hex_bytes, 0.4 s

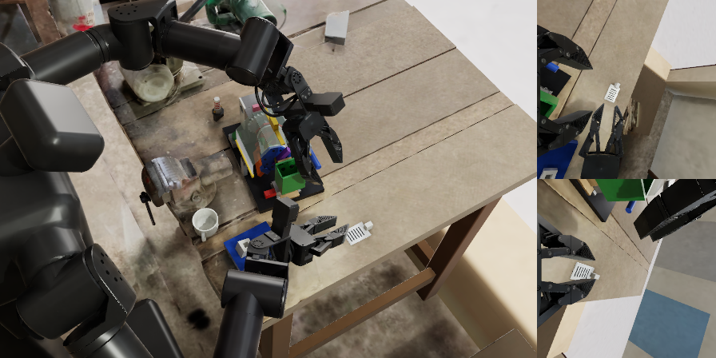R 167 1151 621, 76 37 53, 64 -29 -71, 34. L 142 1074 718, 45 80 -41, -61 -6 -79, 76. Camera 1211, 0 84 55, 100 0 0

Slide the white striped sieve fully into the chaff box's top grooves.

7BA88A90F75A67DB19ABF7FD7FE802800800800426
